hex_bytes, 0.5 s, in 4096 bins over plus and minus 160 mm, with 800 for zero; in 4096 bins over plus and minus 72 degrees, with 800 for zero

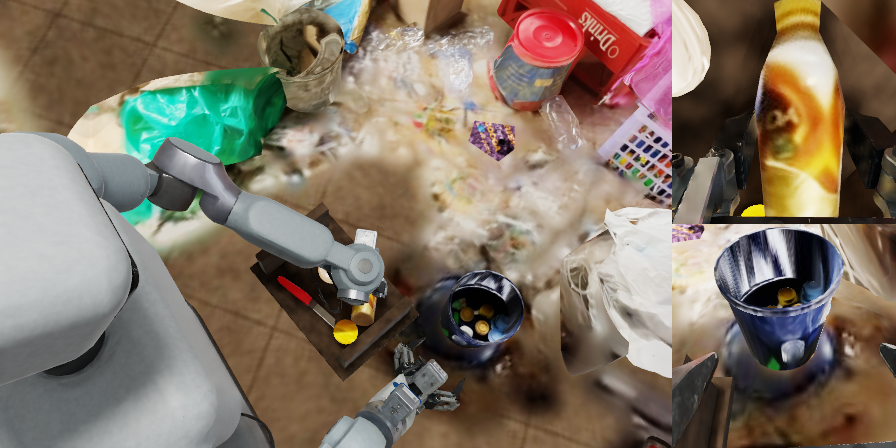R 206 1145 124, 60 59 53, 67 -2 -74, 101. L 69 1326 294, 10 99 9, 98 -8 -18, 51. Camera 1371, 0 95 33, 100 0 0

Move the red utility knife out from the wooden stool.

77D50F7249075D76956179E98B1338805801800AB9
